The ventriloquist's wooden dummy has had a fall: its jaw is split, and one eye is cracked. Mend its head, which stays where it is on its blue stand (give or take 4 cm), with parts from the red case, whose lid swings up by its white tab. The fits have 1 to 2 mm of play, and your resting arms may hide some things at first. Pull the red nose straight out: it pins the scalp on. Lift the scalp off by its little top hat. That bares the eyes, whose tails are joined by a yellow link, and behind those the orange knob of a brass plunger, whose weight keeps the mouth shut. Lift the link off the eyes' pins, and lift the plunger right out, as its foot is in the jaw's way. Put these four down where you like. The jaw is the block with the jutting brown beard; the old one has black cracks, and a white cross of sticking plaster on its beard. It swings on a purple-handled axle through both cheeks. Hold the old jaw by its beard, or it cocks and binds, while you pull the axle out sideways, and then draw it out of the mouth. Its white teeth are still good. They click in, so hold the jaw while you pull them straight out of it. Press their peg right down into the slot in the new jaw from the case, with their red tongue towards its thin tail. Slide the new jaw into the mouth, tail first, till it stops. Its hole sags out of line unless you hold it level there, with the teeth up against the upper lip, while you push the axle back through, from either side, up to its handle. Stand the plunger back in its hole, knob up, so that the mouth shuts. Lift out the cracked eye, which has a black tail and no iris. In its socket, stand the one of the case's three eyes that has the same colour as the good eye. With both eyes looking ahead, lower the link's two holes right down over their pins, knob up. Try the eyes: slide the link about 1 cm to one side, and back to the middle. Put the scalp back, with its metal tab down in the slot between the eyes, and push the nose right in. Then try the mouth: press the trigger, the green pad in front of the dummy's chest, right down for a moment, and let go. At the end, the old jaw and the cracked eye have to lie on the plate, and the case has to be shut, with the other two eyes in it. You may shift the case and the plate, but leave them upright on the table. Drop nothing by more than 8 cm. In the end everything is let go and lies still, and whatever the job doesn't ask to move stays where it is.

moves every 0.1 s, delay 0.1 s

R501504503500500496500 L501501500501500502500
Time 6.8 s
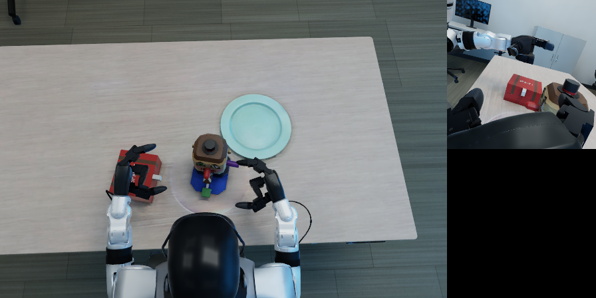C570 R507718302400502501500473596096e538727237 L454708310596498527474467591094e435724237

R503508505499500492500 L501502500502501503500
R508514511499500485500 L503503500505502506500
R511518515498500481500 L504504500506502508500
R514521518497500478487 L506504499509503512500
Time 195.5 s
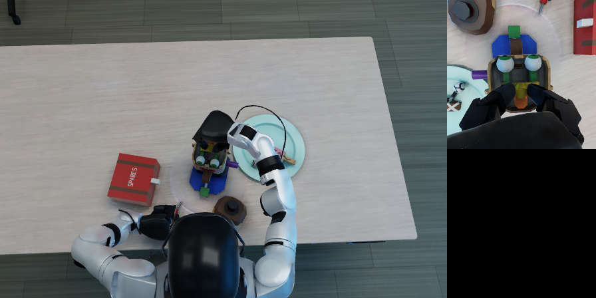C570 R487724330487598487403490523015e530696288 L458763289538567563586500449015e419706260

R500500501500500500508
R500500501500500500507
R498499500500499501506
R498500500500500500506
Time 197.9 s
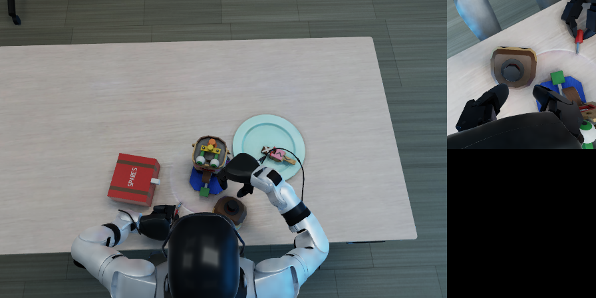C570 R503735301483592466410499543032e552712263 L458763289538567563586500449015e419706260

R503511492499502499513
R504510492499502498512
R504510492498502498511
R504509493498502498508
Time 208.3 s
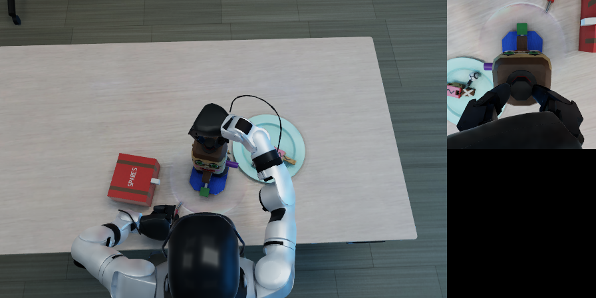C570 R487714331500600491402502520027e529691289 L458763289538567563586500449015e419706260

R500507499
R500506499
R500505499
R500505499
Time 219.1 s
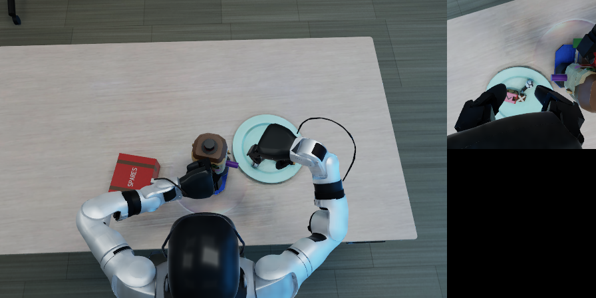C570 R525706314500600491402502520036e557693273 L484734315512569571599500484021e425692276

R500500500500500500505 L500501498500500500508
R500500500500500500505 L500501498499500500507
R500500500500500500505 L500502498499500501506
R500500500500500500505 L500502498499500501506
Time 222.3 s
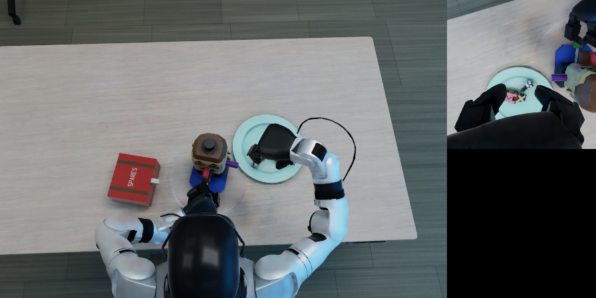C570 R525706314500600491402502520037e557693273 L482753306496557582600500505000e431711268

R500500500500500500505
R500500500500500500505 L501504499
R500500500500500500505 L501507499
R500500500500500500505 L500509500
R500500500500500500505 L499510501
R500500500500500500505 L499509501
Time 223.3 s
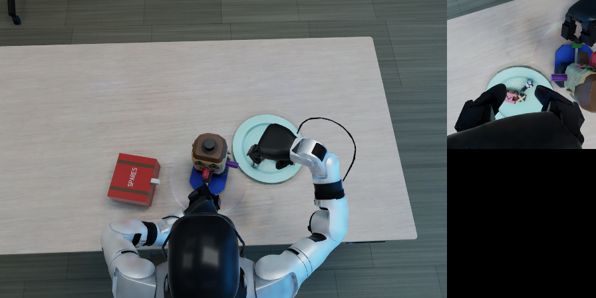C570 R525706314500600491402502520037e557693273 L482758305497556583600499505000e433714267

R500500500500500500505 L498507499e505502502
R500500500500500500505 L498507499e505501502
R500500500500500500505 L498506499
R500500500500500500505 L498505499
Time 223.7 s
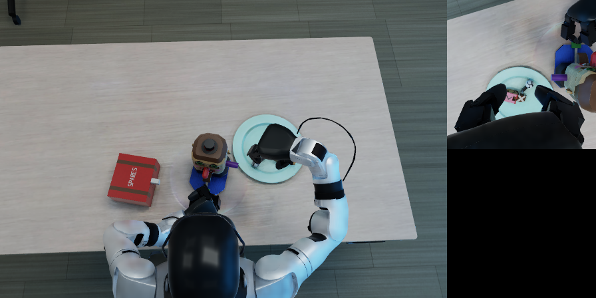C570 R525706314500600491402502520037e557693273 L482759305497556583600498505000e434714267

R500500500500500500505 L498504499
R500500500500500500505 L498504499
R500500500500500500505 L498504499
R500500500500500500505 L498504499
R500500500500500500505 L498504499
R500500500500500500505 L498504499
R500500500500500500505 L498497497
R500500500500500500505 L498489495
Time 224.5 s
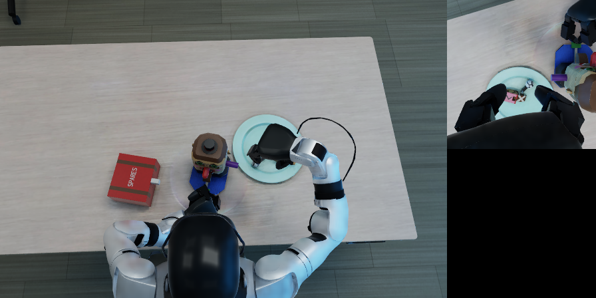C570 R525706314500600491402502520037e557693273 L482759305497556583600498505000e433713267

R500500500500500500505 L496478491
R500500500500500500505 L495470487
R500500500500500500505 L483465482500499499514
R500500500500500500505 L473463480501498497510
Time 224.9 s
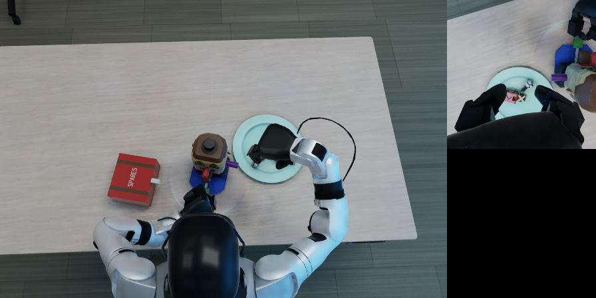C570 R525706314500600491402502520037e557693273 L477751302492558581600502508000e427707268

R500500500500500500505 L467471480502496496518
R500500500500500500505 L470479481502496496515e479482488
R500500500500500500505 L471486483502496497512e483486487
R500500500500500500505 L466480483502494498518
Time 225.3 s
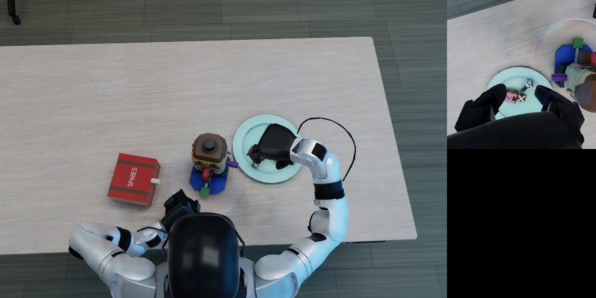C570 R525706314500600491402502520037e557693273 L464744296486557581599501516010e417699263

R500500500500500500505 L461473482502493497517
R500500500500500500505 L469472483502494497520
R500500500500500500505 L479475485502496497516
R500500500500500500505 L493483493503499497513
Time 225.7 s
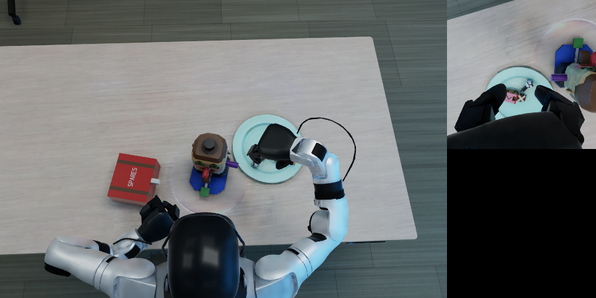C570 R525706314500600491402502520037e557693273 L449737290478557579596500527023e411692255

R500500500500500500505 L501490498503501498510
R500500500500500500505 L505494500503502499508
R500500500500500500505 L504496499502502500506
R500500500500500500505 L503497499501502500506e500498503
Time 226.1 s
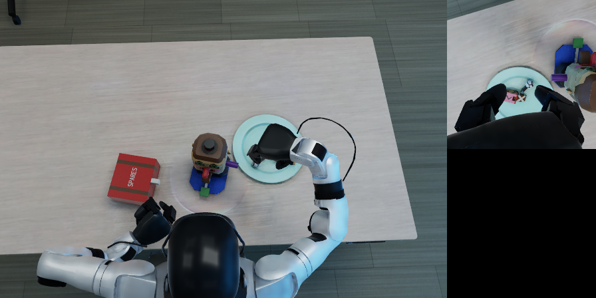C570 R525706314500600491402502520037e557693273 L449735290479557580596499527027e409690250

R500500500500500500505 L503497500502501500505e501498505
R500500500500500500505 L501499498500500500505
R500500500500500500505 L499502496499499500505
R500500500500500500505 L501498500501501500505
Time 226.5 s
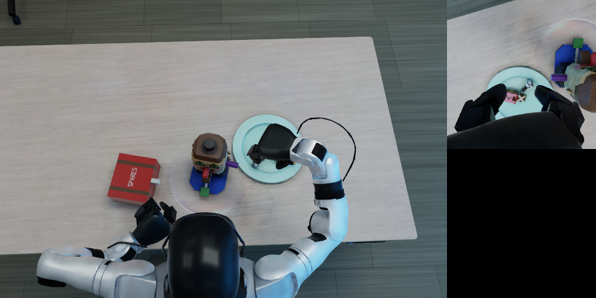C570 R525706314500600491402502520037e557693273 L449735289479557580596498527028e409690250

R500500500500500500505 L502498501501501500505e501499505
R500500500500500500505 L501499500501501500505e501499505
R500500500500500500505 L500501498500500500505
R500500500500500500505 L499502498500499500505
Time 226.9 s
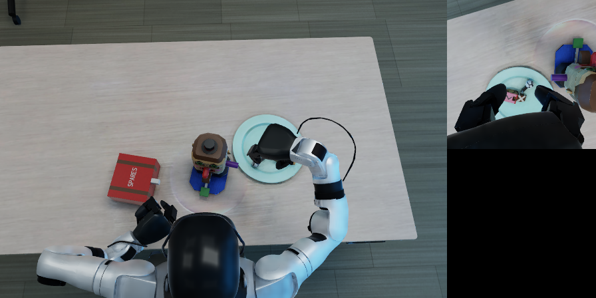C570 R525706314500600491402502520037e557693273 L450734289480557580597498526028e409689251

R500500500500500500505 L501499501501500501505
R500500500500500500505 L501498501501501501505
R500500500500500500505 L501499500501501501505e501498505
R500500500500500500505 L501499500501500500505e501499506
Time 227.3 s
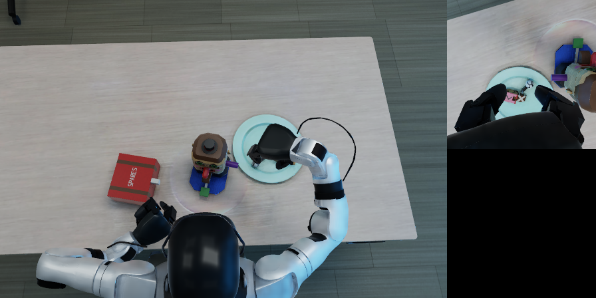C570 R525706314500600491402502520037e557693273 L450734290480556581597498525028e409690250

R500500500500500500505 L500501498500500500505
R500500500500500500505 L499502497499499500505
R500500500500500500505 L501499501501500500505
R500500500500500500505 L502498502501501500505
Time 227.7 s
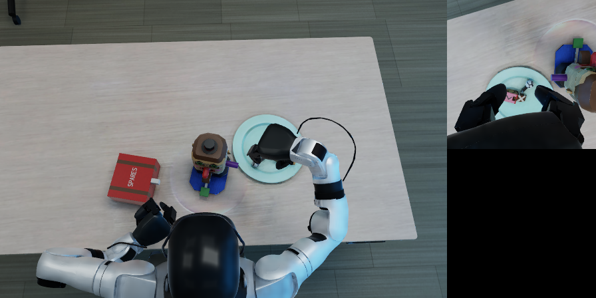C570 R525706314500600491402502520037e557693273 L449734290479556580596498526028e409689250

R500500500500500500505 L501499500501501500505e501499505
R500500500500500500505 L501499499500501500505
R500500500500500500505 L500500498500500500505
R500500500500500500505 L500501498500499501505
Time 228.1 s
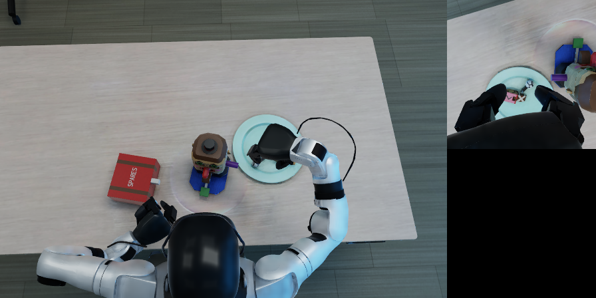C570 R525706314500600491402502520037e557693273 L449734289480556580597498526028e409689251

R500500500500500500505 L501499501501500500505
R500500500500500500505 L502498502501501500505e501499505
R500500500500500500505 L502498501501501500505e501499507
R500500500500500500505 L500501498499500500505
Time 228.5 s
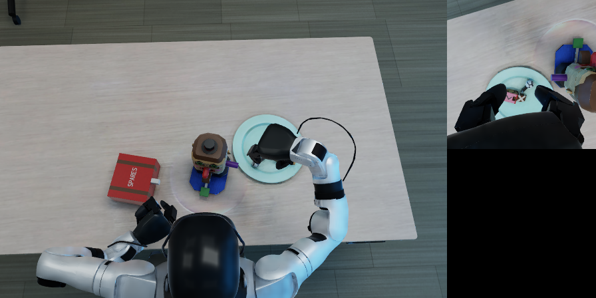C570 R525706314500600491402502520037e557693273 L450733290480555581597498525028e409689250

R500500500500500500505 L499503497499499500505
R500500500500500500505 L500499501501500500505
R500500500500500500505 L501499501501500501505
R500500500500500500505 L501500500501501501505
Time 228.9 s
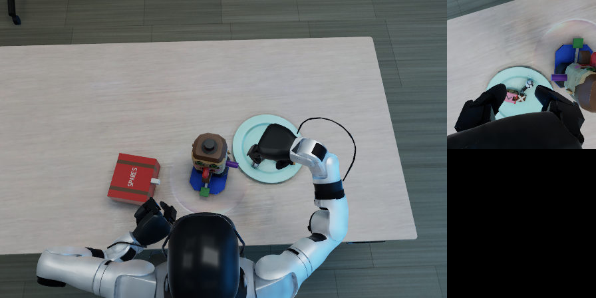C570 R525706314500600491402502520037e557693273 L450734290480556580597498526028e409690250

R500500500500500500505 L501499500501500500505
R500500500500500500505 L501498500501500500505e501499505
R500500500500500500505 L501499500501500500505e501498506
R500500500500500500505 L501500499500500500505e501498506
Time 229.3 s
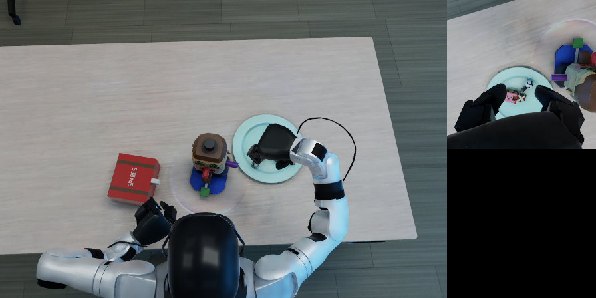C570 R525706314500600491402502520037e557693273 L450734290479556580596498526028e409690250

R500500500500500500505 L501500499500500500505e501498506
R500500500500500500505 L500500498500500500505
R500500500500500500505 L499502498500500501505
R500500500500500500505 L501499501501501501505
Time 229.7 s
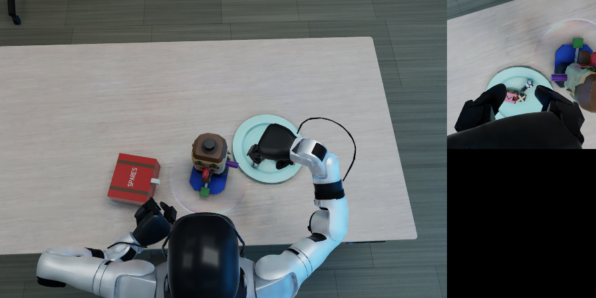C570 R525706314500600491402502520037e557693273 L449735289479557580596498526028e409689250

R500500500500500500505 L501498501501501500505e501499505
R500500500500500500505 L501499500501500500505e501499506
R500500500500500500505 L500501498500500500505
R500500500500500500505 L500502498499500501505
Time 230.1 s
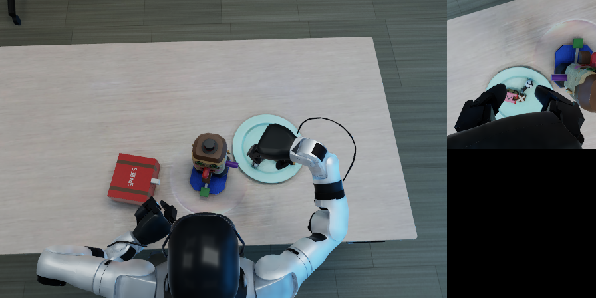C570 R525706314500600491402502520037e557693273 L449734289480556580596498526028e409689251

R500500500500500500505 L501499501501500501505
R500500500500500500505 L501498501501500500505
R500500500500500500505 L501498500501500500505e501499504
R500500500500500500505 L502498500501501500505e501499506
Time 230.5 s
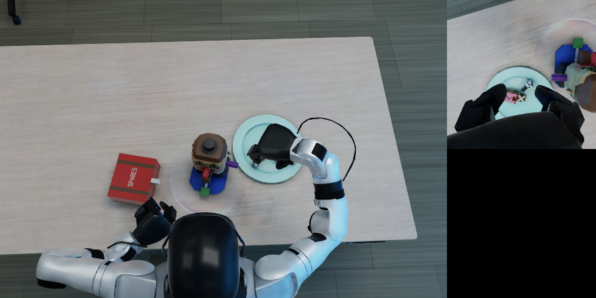C570 R525706314500600491402502520037e557693273 L450734290480556580597498526028e409690250

R500500500500500500505 L500500498500500500505
R500500500500500500505 L500502497499499500505
R500500500500500500505 L501499501501500500505
R500500500500500500505 L502498502502501500505e501499505
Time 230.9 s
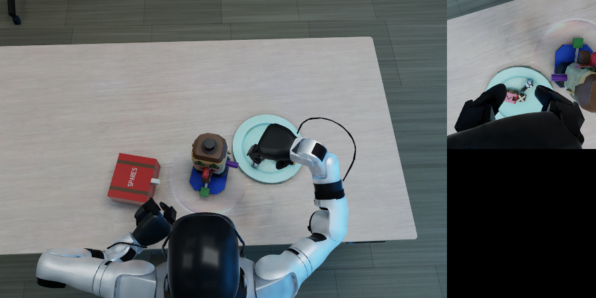C570 R525706314500600491402502520037e557693273 L449734290479556580596498526028e409689250

R500500500500500500505 L501499500501501500505e501499505
R500500500500500500505 L500500499500500500505
R500500500500500500505 L500501498500500500505
L501500500501500500505
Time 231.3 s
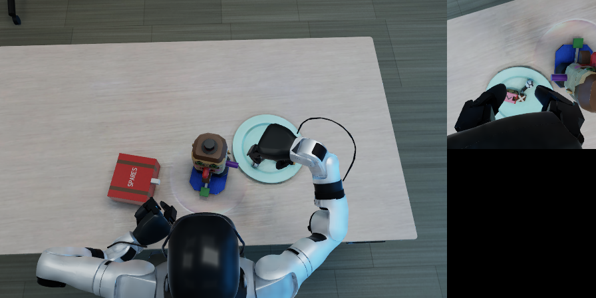C570 R525706314500600491402502520037e557693273 L449734289479556580596498526028e409689250

L501499500501501501505e501499505
L501499500501501501505e501499506
L500501499500500500505
L499502498499499500505
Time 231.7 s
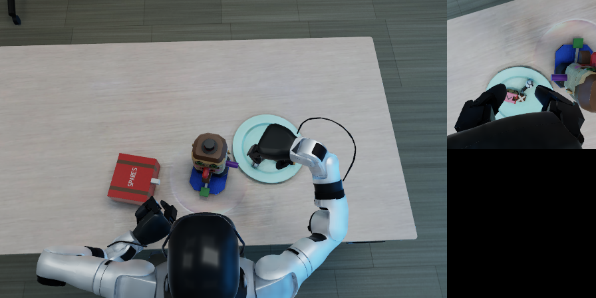C570 R525706314500600491402502520037e557693273 L450734289480556580597498525028e409689251

L501499501501500500505
L501498501501500500505
L501499500501500500505
L501499499500501500505
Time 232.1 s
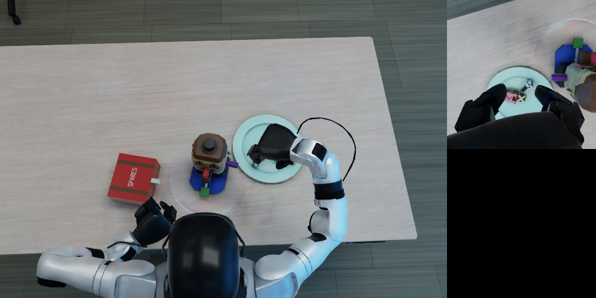C570 R525706314500600491402502520037e557693273 L449734290479556580596498526028e409689250

L501499500500501500505e501498505
L501499500500500500505e501499506
L500501498500499500505
L499502497499499500505
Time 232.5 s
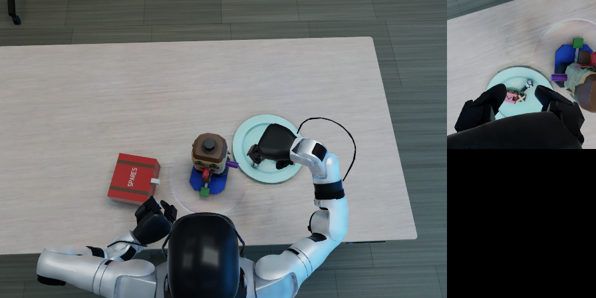C570 R525706314500600491402502520037e557693273 L449735289479557580596498527028e409689250

L501498501502501501505
L502498502502501501505
L501499500501500500505e501499506
L501499500500500500505e501499507
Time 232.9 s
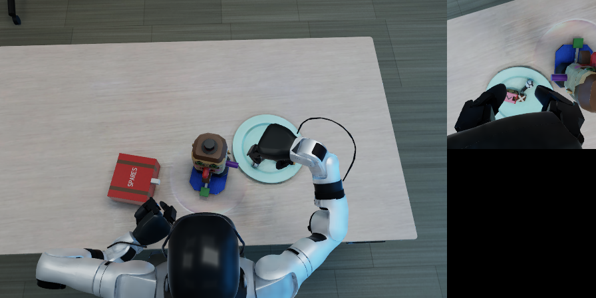C570 R525706314500600491402502520037e557693273 L450734290480555581597498525028e409690249

L500501498500500500505
L499504496499499501505
L501499501501500501505
L501497503502501501505e501498506
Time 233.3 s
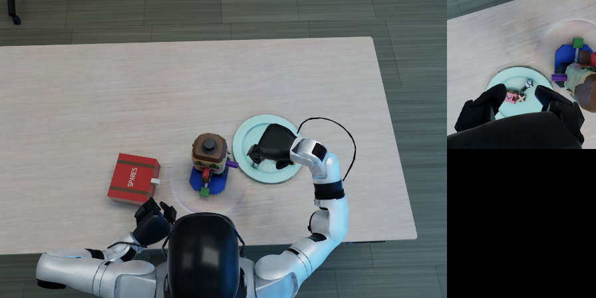C570 R525706314500600491402502520037e557693273 L449735289479556580596498527028e409690249

done
